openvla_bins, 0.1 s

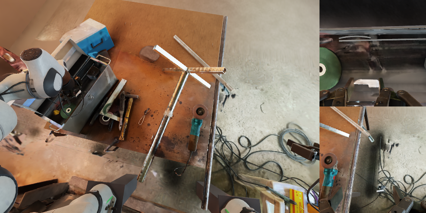R 508 133 492, 5 -18 98, 99 12 -3, 88. L -488 -79 815, -9 29 95, 46 -84 30, 47. Camera 934, -3 -33 -94

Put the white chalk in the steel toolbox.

128 128 128 128 128 128 255 128 129 132 128 128 128 21
